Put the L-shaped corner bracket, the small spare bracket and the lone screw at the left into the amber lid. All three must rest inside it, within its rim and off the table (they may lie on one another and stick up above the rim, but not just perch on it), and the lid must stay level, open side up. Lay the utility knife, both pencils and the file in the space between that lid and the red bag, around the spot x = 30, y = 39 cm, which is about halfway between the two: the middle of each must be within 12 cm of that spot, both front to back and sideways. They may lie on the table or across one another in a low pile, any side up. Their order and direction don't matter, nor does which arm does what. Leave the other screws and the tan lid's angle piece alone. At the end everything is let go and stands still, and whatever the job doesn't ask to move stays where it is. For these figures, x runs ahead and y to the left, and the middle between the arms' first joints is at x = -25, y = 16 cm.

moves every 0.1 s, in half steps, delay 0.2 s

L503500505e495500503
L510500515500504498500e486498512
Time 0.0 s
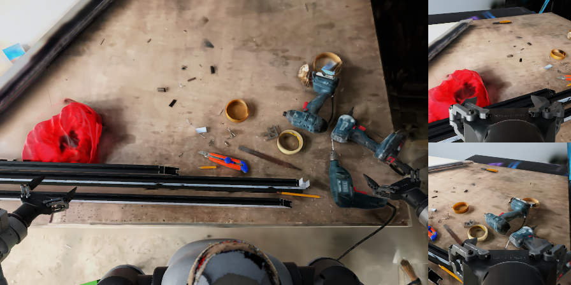C571 R626749321468557576592499540103e627714177 L394752309528559575594498467102e404718169

L524502532500508498500e468494524
L534504549501510496500e457492536
L546506561501512496500e445490551
L557508568499516496500e437486564
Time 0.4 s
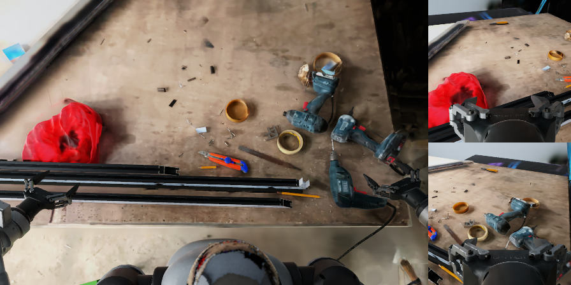C571 R626749321468557576592499540103e627714177 L398752313531559574593497463102e400717172

L571512574497518494500e431482579
L582516578495518495500e429478593
L590524577492520497500e431472606
L601530572490520497500e435468618
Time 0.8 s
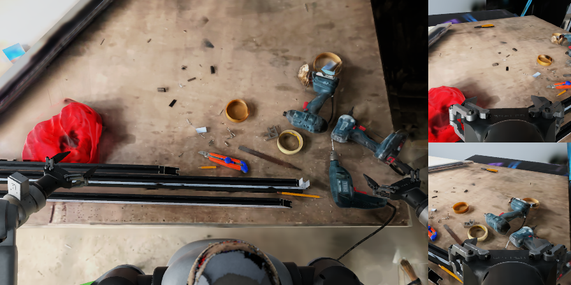C571 R626749321468557576592499540103e627714177 L411754328542558570588493453102e387713187

L606538565488520498500e444464628
L612546556486520502500e455460637
L613554548483520506500e466456647
L610562535483520510500e479452651
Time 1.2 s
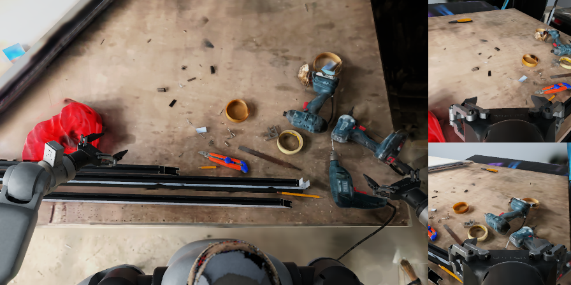C571 R626749321468557576592499540103e627714177 L433760343552562558580487442102e375706212

L604568524482518514500e496450649
L597576513482516516500e510452647
L582578505481516520500e523446642
L569576497483516524500e536448634
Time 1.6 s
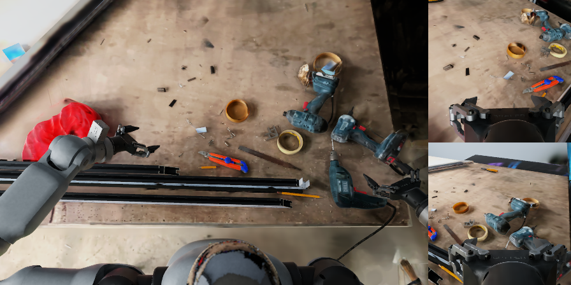C571 R626749321468557576592499540103e627714177 L456773350554573542573485433102e371696242

L555574493487514524500e546452623
L544570490489512525500e554454610
L530566488490510527500e557458601
L519558491493510525500e559464587
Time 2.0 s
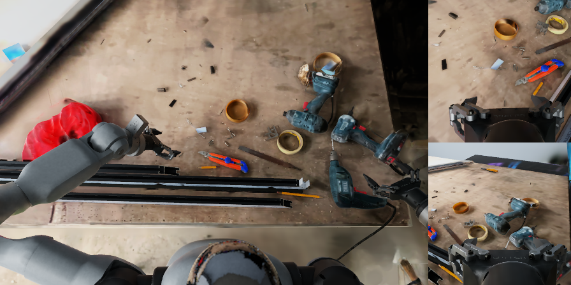C571 R626749321468557576592499540103e627714177 L470788350545585528567488427102e379686270

L510550489495510524500e557468572
L503540494497506522500e552472560
L501530496498504518500e544478546
L498522498498504512500e532486531
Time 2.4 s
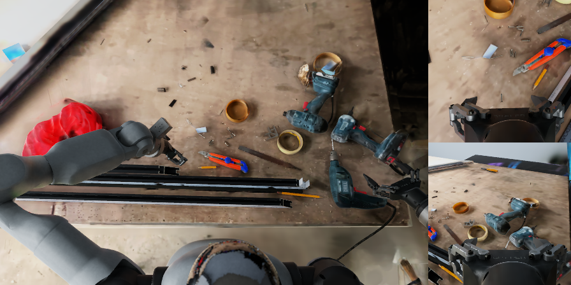C571 R626749321468557576592499540103e627714177 L475800347531593521564496423102e390679287

L496512499499502508500e518492517
L498504502e507496507
hold
hold
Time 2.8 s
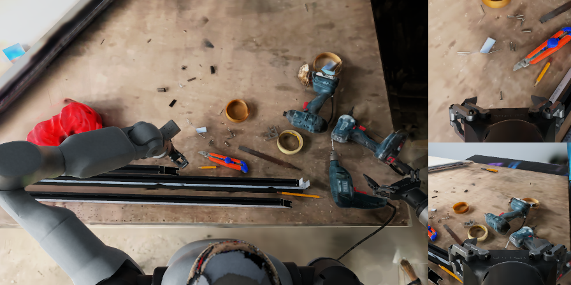C571 R626749321468557576592499540103e627714177 L475803346524595519562500422102e396676293

hold
hold
L500508502500500500460
L500514502500500500460
L498518500500500500460e526478518
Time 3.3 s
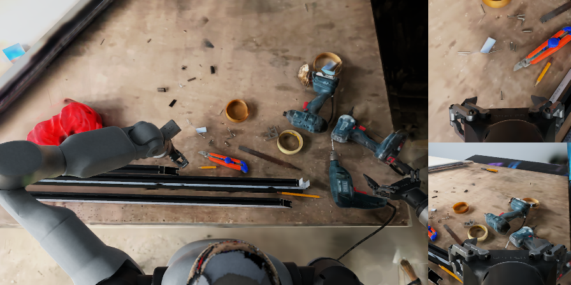C571 R626749321468557576592499540103e627714177 L475804347524595519562500422097e397676294

L498518500500500500460e534468521
L494514501500500502460
L496512501500498500466
L500512502500498500481e524480513
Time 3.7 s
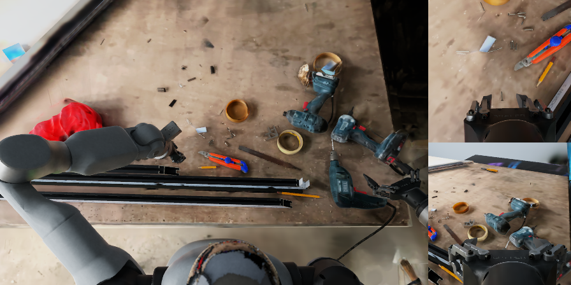C571 R626749321468557576592499540103e627714177 L475807347524595519562500422040e401673297

L498514498500498500493e532474516
L496510501
L496510499
L500510500
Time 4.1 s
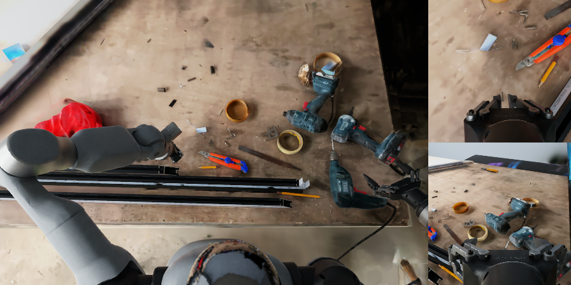C571 R626749321468557576592499540103e627714177 L475809347524595520563500422014e406670299

L500512500e522488513
L498512500e526486514
L496508501
L498508502
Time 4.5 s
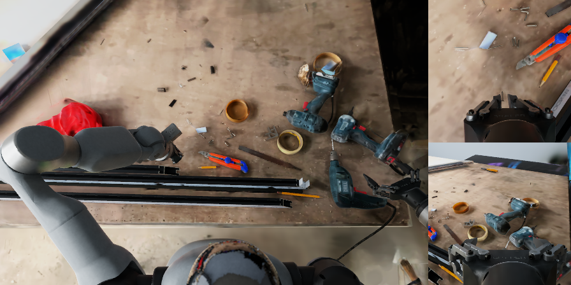C571 R626749321468557576592499540103e627714177 L475811347524595520563500423014e408670301

L500510500
L500510498
L500506498e511496506
Le511494506
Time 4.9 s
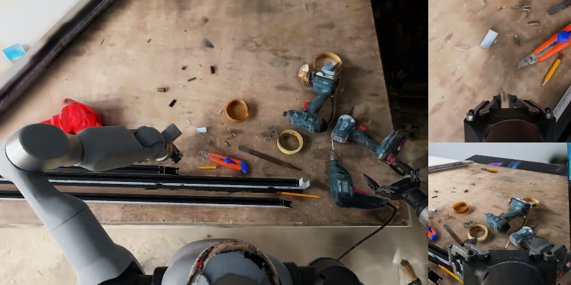C571 R626749321468557576592499540103e627714177 L475813347524595520563500423014e410669302

hold
hold
hold
hold
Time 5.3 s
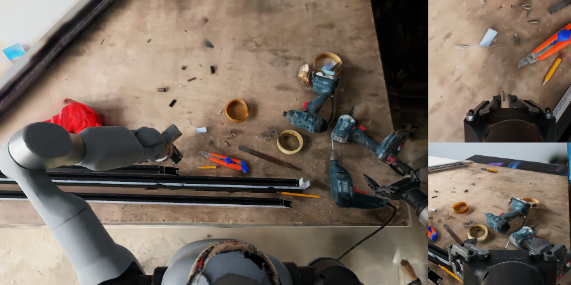C571 R626749321468557576592499540103e627714177 L475813347523595520563500423014e411669302

L500500502500498500485
L500500500500498500485
L500500500500500500493
hold
hold
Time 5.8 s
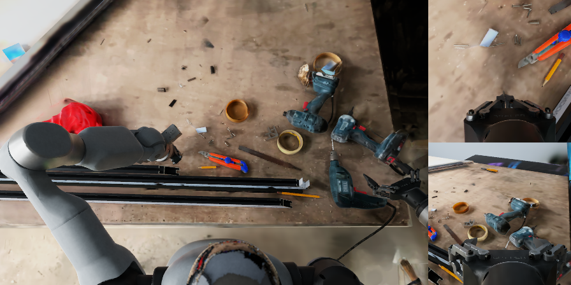C571 R626749321468557576592499540103e627714177 L475813347523595520564500423003e411669302

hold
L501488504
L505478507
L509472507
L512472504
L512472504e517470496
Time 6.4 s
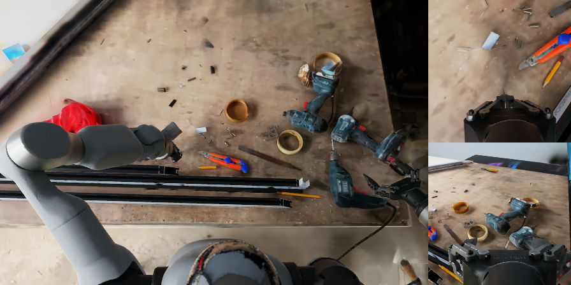C571 R626749321468557576592499540103e627714177 L475811349523595520564501423003e411667302

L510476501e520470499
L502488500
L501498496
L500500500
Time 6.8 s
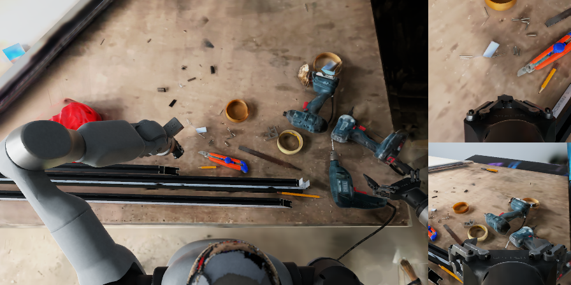C571 R626749321468557576592499540103e627714177 L477805350524595520564501423000e413662301

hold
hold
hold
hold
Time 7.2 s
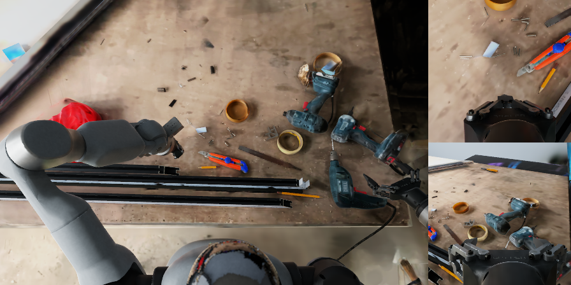C571 R626749321468557576592499540103e627714177 L477805350524595520564500423000e414662301

L496506497500506500514
L495512495500512500514
L495516495500512500512
L495516495500512500500
L495514495500510500500
L494512497500508500500e511500508
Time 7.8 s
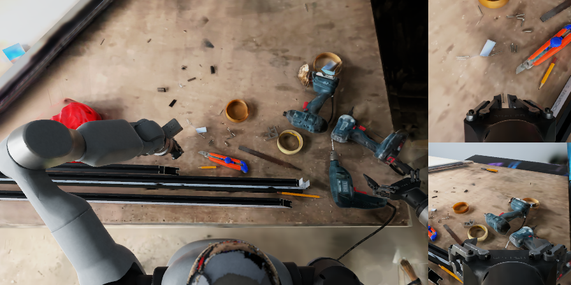C571 R626749321468557576592499540103e627714177 L476807349525595518557501418013e414663302

L497512495500508500500e513500508
L496508497
L498508500
L500510498
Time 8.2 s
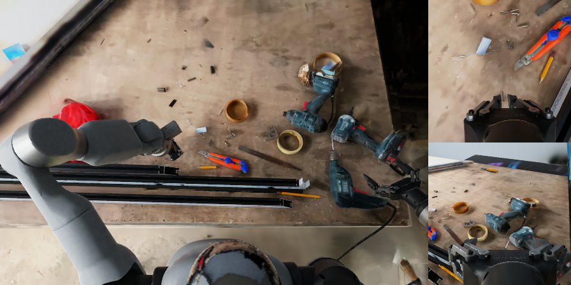C571 R626749321468557576592499540103e627714177 L475809349526595517552501415014e415663303

L500512498
L500512500
L498512500
L500510500
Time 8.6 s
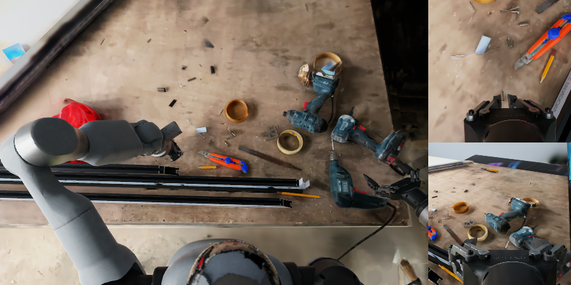C571 R626749321468557576592499540103e627714177 L475811349526595517552501415014e416664303

L500512500
L500512500
L500510500
L500506500
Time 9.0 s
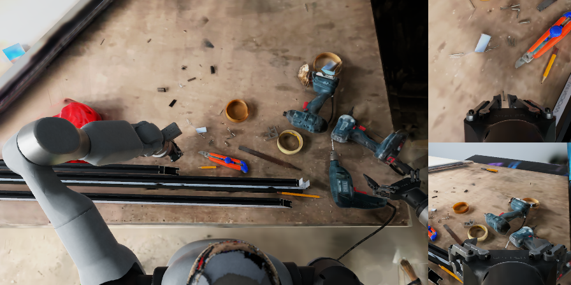C571 R626749321468557576592499540103e627714177 L475813349526595517552501415014e416665304

hold
hold
hold
L500502500500502500486
L500502500500502500486
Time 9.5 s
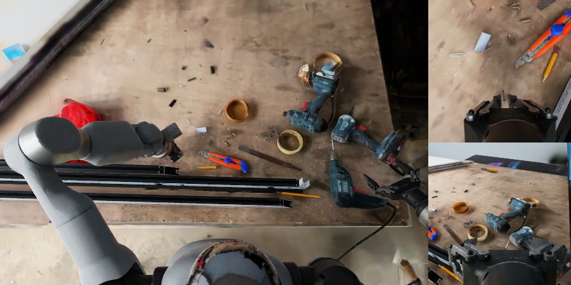C571 R626749321468557576592499540103e627714177 L475814349526595517552501415014e416666305

L500500500500500500493
hold
hold
hold
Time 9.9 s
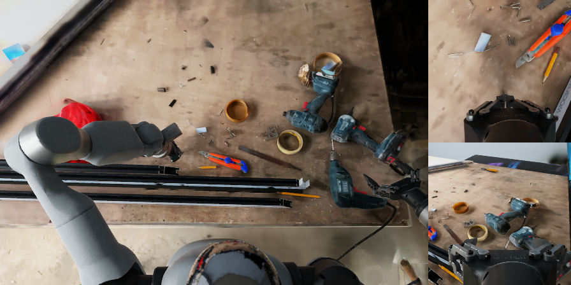C571 R626749321468557576592499540103e627714177 L475814349526595517552501414004e416666304

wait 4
L504488501
L506478503
L509472507
L511470508
L511470508
L509474507
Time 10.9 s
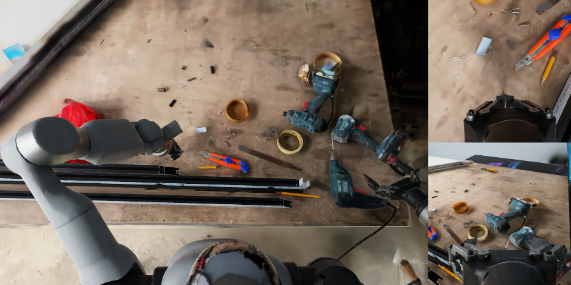C571 R626749321468557576592499540103e627714177 L476810350526595517552501414004e416663303

L506486503
L504496501
hold
hold
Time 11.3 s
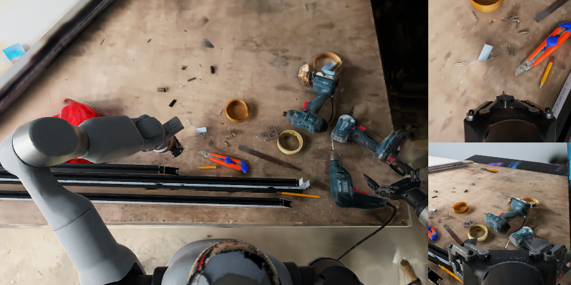C571 R626749321468557576592499540103e627714177 L477806351526595517552501414004e417661302

hold
L505500511e507502505
L515500538502500502497e520510517
L532500577505502505497e536522531
L558498609508502503497e553534544
L582496626508500499497e566544549
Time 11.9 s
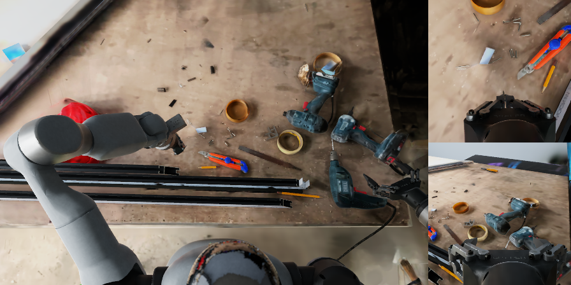C571 R626749321468557576592499540103e627714177 L480806355525595517551502414004e420663305

L603490631508500497497e574554548
L618488625509498495497e577560545
L628484610505496491497e577564539
L625486588502494486497e573562530
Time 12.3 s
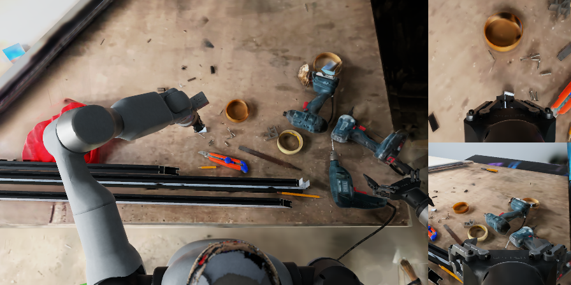C571 R626749321468557576592499540103e627714177 L498806377525595520549505413004e433672314

L610486569502492486497e562554523
L584488548499494490497e548544515
L551492529499496494497e529528508
L517494521e510512503
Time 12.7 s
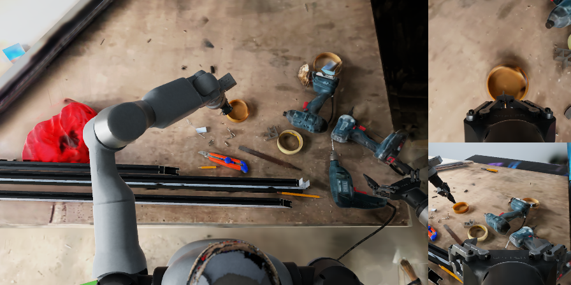C571 R626749321468557576592499540103e627714177 L523804391533592521552501415004e447683320

L499498508
L499500504
hold
hold
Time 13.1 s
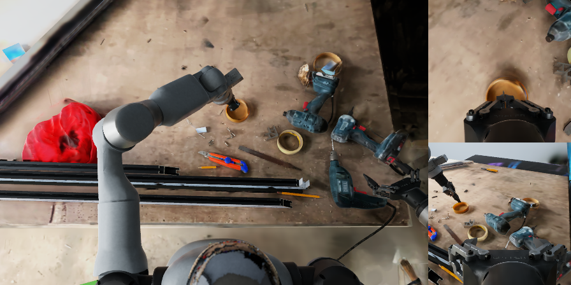C571 R626749321468557576592499540103e627714177 L528803394534592522553500415004e450687321

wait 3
L498520500e502512502
L498558500e509536505
L496570497e511544506
L496540497e506524503
L497504506
L499496506
